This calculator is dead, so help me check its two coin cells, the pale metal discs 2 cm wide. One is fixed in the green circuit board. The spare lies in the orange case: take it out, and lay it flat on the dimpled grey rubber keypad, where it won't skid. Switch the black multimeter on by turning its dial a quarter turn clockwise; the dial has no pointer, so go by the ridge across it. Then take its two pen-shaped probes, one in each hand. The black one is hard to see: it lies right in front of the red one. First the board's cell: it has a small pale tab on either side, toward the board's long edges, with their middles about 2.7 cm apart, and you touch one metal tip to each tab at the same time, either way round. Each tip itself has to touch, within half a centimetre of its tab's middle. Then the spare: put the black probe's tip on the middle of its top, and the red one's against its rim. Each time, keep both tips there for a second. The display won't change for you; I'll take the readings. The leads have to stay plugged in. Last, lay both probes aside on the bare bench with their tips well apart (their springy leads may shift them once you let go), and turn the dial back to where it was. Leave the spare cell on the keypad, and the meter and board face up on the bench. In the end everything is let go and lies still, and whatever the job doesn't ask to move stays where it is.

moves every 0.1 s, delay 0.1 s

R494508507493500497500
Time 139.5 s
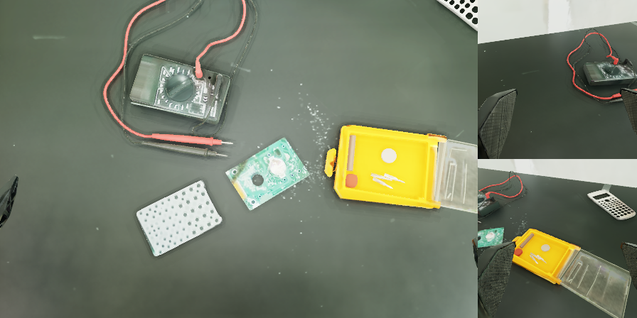C580 R564638256466530589593499535083e553643189 L430641276537526589593493463082e436649204

R488516514486500494500
R483522518481499491500
R482523518480499490500
R483525518480500490500
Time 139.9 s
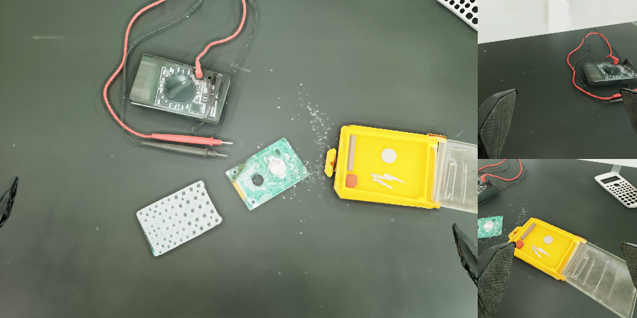C580 R560642261467546583593499537083e557641191 L430641276537526589593493463082e436649204

R483525518479500491500
R484527517479501491460
R484527516478501491460
R485529514477502490463
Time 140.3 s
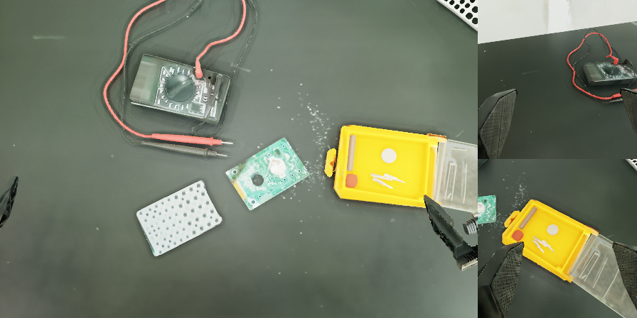C580 R553649269472566570592498539060e565639203 L430641276537526589593493463082e436649204

R486529514477501490482
R481530511475500492493
R478527511477499494500
R483520504483499498500
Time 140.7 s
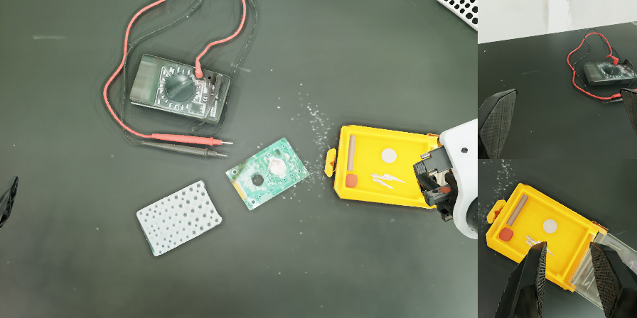C580 R549657277484584552592494538033e571632220 L430641276537526589593493463082e436649204

R489519502484500496500
R493515506486500494500e496485528
R492512507487500495500
R497513504491501497500
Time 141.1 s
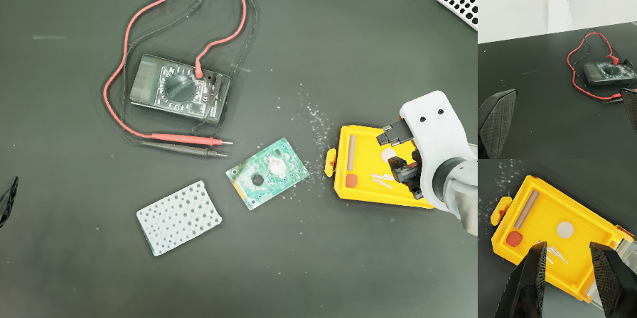C580 R544663280488593535591497541033e570628231 L430641276537526589593493463082e436649204

R497512502496501499500
R498508505e501494503
R499504507e504490502
R499502507
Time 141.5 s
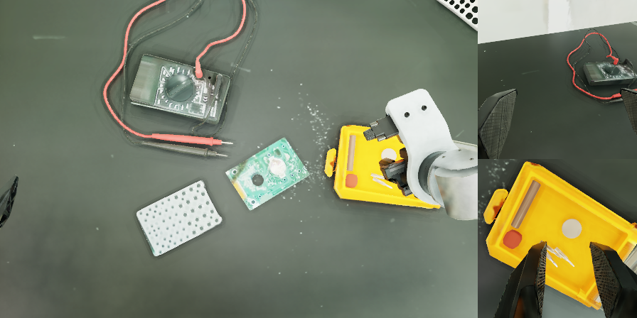C580 R543669279490596528592498540033e569627234 L430641276537526589593493463082e436649204

R496502508502500501500
R499500509
R499501509e501492504
R500498508e502489504
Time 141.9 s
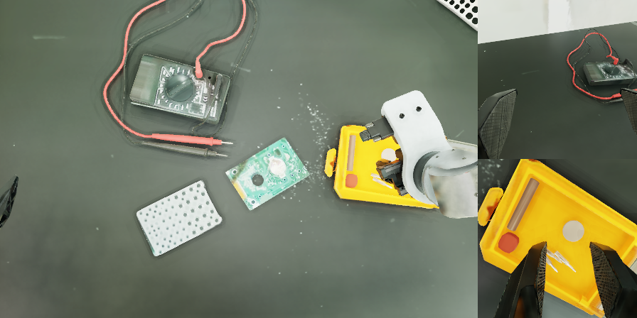C580 R542671280490596527591498540033e570625234 L430641276537526589593493463082e436649204

R500497507
R497495506
R498493507
R498493507
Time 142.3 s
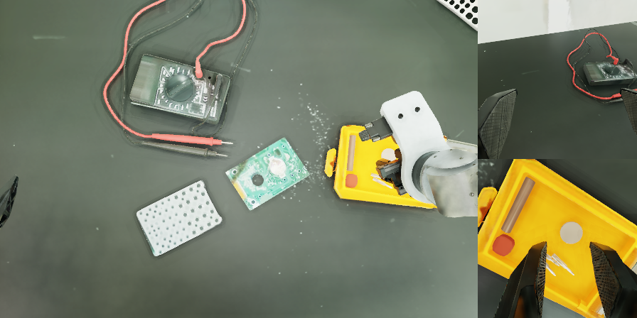C580 R543672280491596527591497540033e570623234 L430641276537526589593493463082e436649204

R499493507
R499494506
R500496504
R501497503
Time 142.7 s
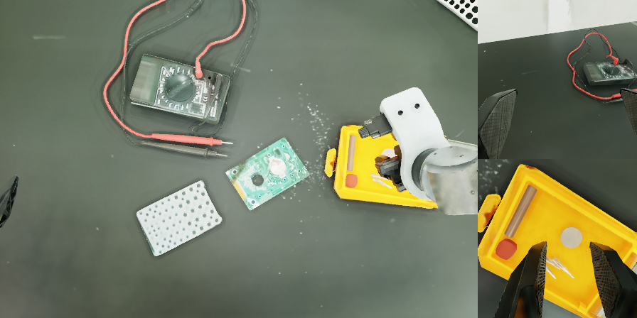C580 R542671281490595529591497540033e570623235 L430641276537526589593493463082e436649204

R501498502
hold
hold
hold
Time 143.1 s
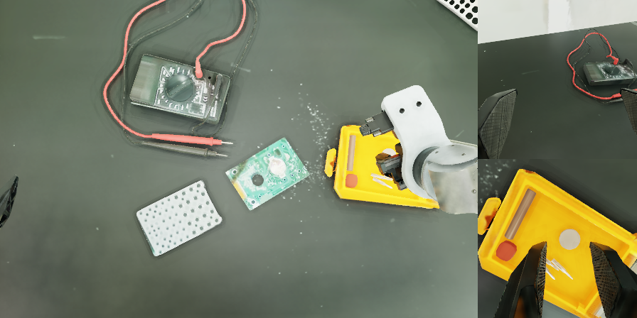C580 R542671282490595529592497540033e570623235 L430641276537526589593493463082e436649204

hold
R501505500
R501509500
R502511500
R501512498
R500512497
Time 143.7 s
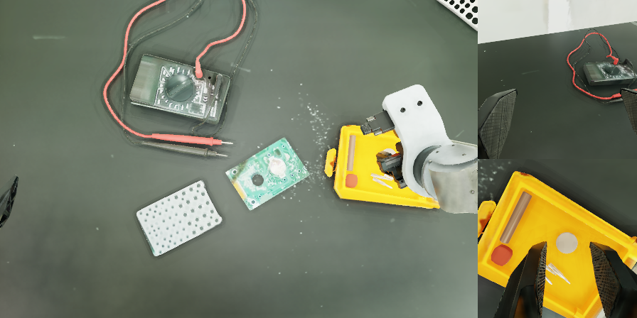C580 R543672282490595531592497540033e570624234 L430641276537526589593493463082e436649204

R500510498
R499510497e500498501
R500510497e500498501
R499509497
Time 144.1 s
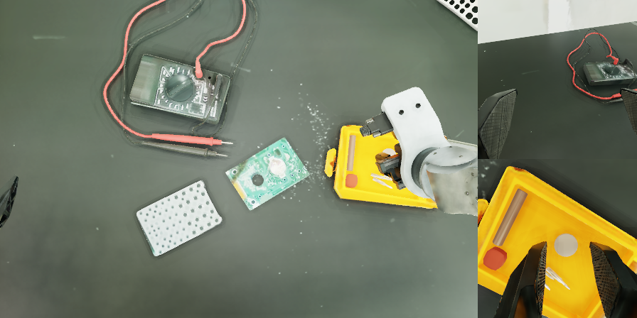C580 R543675282490595531592497539033e570624234 L430641276537526589593493463082e436649204

R498506497
R499504497
R499504497
R499504497
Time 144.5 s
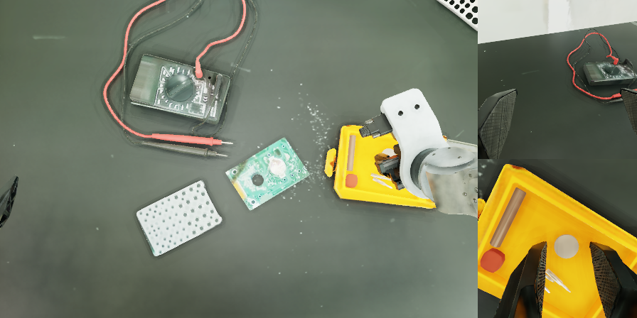C580 R543675282490595531592497539033e570624234 L430641276537526589593493463082e436649204

R499504497
R499504497
R499504497
R499504497
R499504497498500499477
R499504497498500499477
R501504496498500499488
R502504496498500499492
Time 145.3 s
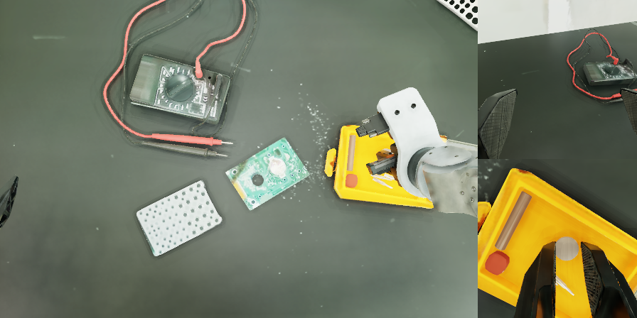C580 R542675283489595531592498540018e570624235 L430641276537526589593493463082e436649204

R503504496498500499492
R502504496498500499492
R502504496
R502504496
R502504496
R502504496
R502504496
R502504496
R502504496
R502504496
R501490497
R501477499
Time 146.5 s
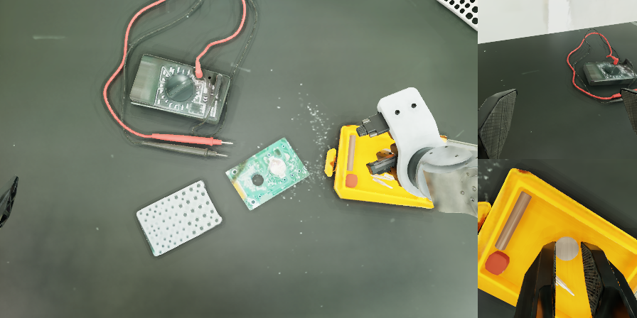C580 R542675283490595530592497540018e570623235 L430641276537526589593493463082e436649204

R492470497498497501490
R483469499501495502490
R471480492500488502490
R463488488500483502490
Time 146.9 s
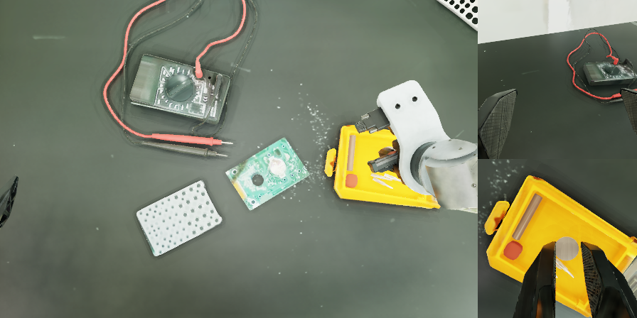C580 R540668282490595528590497544018e570620237 L430641276537526589593493463082e436649204

R470494490500486501490
R469498487499485501490e495494510
R466499487499484500490e493494513
R468500488499486501490
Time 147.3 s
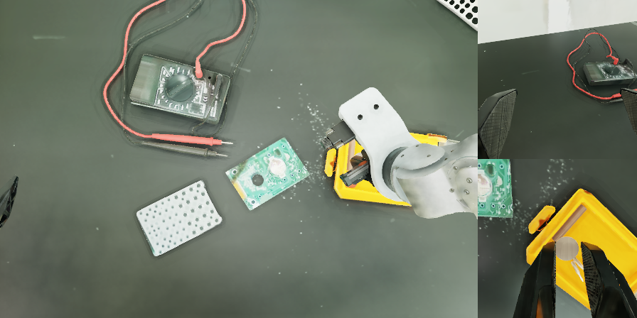C580 R530665279485595527581496559018e568620240 L430641276537526589593493463082e436649204

R467502485498486501490
R464501486499484501490
R467499488499485501490
R469500487499485500490e487494515
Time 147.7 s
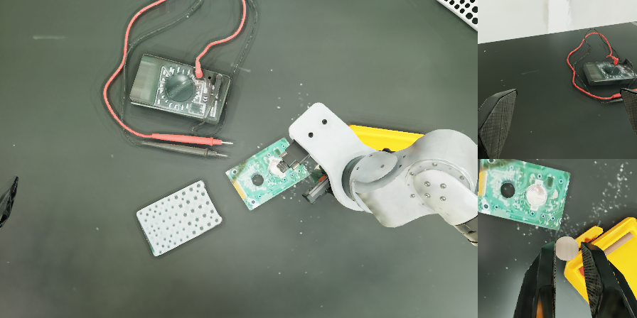C580 R518665275480595523569497572018e564620245 L430641276537526589593493463082e436649204

R467500486499484500490e484492517
R469501486499486501490
R467502483498485501490
R465500485499484501490
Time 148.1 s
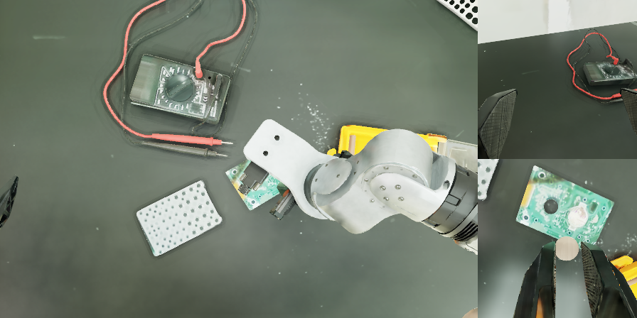C580 R508665271477595520556496583018e558619251 L430641276537526589593493463082e436649204

R469499488499486500490
R471500489499486499490e477494514
R468500488500484499490e473492515
R470500489500486500490
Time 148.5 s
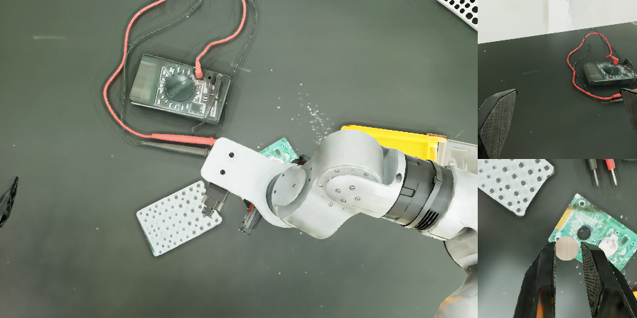C580 R497665267473595515539497592018e550619256 L430641276537526589593493463082e436649204

R470502489499487500490
R468500490500486500490
R470499491500486500490
R476501494501488500490
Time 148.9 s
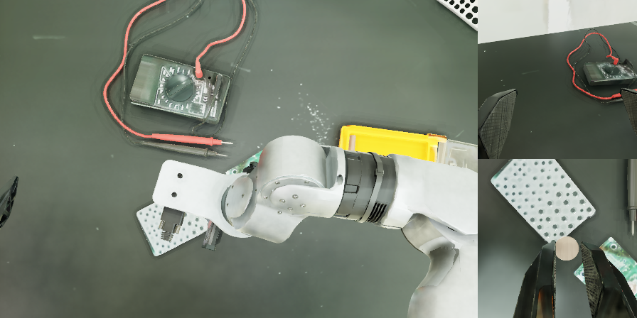C580 R486665262470595509522498597018e541618260 L430641276537526589593493463082e436649204

R480503495501489500490
R480502495501489500490
R485501498501491500490e485491503
R490504499501495500490e490493502
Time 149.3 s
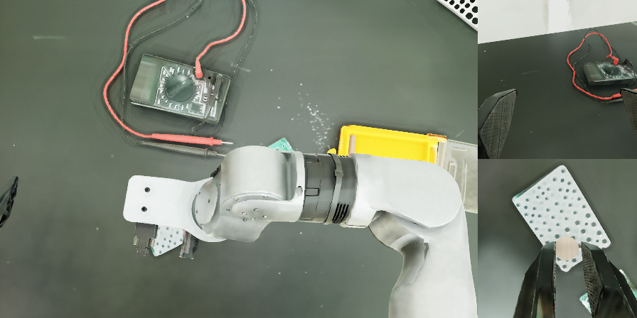C580 R479666260470595505509498600018e534618261 L430641276537526589593493463082e436649204

R494507500
R495508499
R495506499
R495506499
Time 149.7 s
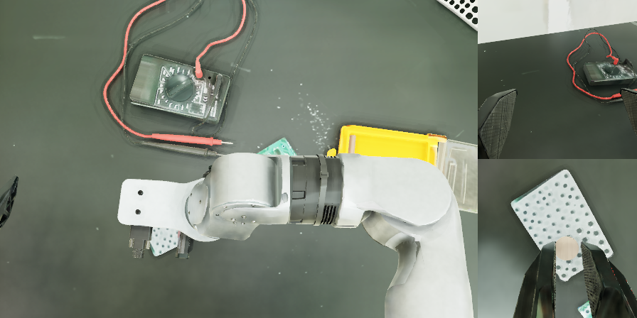C580 R478669260470595505507497600018e532617261 L430641276537526589593493463082e436649204

R495505499
R496505499
R496503499
R496501499
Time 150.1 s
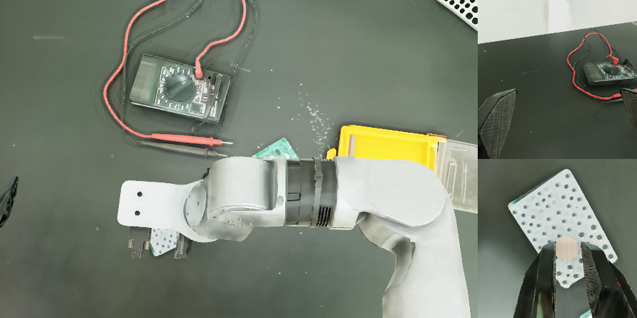C580 R477671260470595505507497600018e531619261 L430641276537526589593493463082e436649204

R496500499
R497499499
R497499499
R497499499
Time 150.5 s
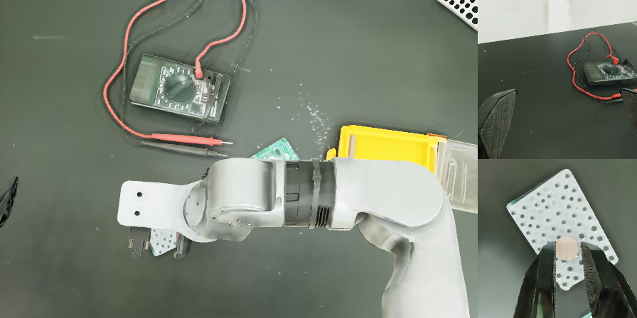C580 R477672260470595505507497600018e531619261 L430641276537526589593493463082e436649204

R497499499
R498499499
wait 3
R499502500
R499505500
R499507500
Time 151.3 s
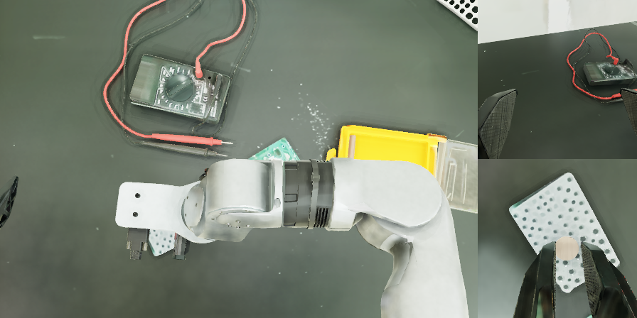C580 R476672260469595505506497600018e531619260 L430641276537526589593493463082e436649204

R500509500
R500507500
R500507501
R500507500
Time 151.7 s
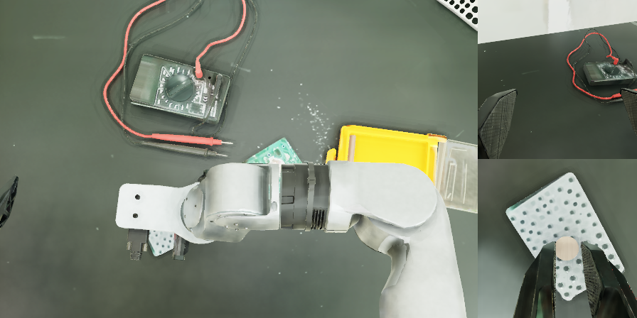C580 R476674260469595505506497600018e530620260 L430641276537526589593493463082e436649204

R501505500
R501503500
hold
R501501501
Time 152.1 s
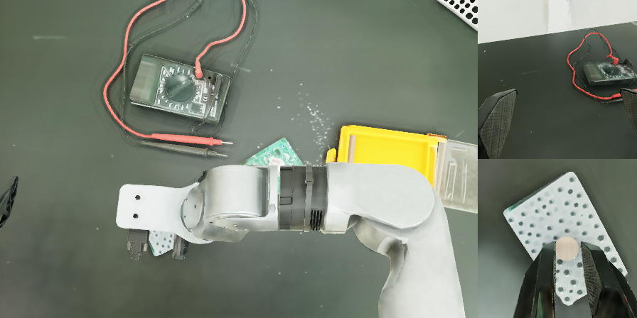C580 R475675260469595505506497600018e530621260 L430641276537526589593493463082e436649204

R501501500
hold
R501501500500500499514
R501501500500500499514
R501501500500500500510
hold
